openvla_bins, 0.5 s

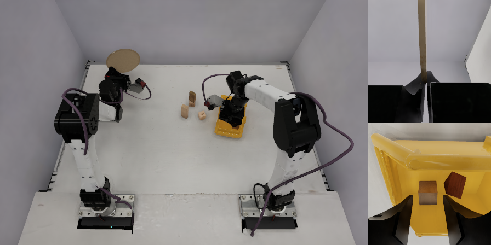R 228 -8 943, -17 46 87, 17 -86 49, 46. L -326 -241 951, 1 -86 51, 0 51 86, 5. Camera 870, 0 -49 -87

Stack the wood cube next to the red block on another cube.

128 131 133 127 129 128 128 128 128 128 128 128 128 0
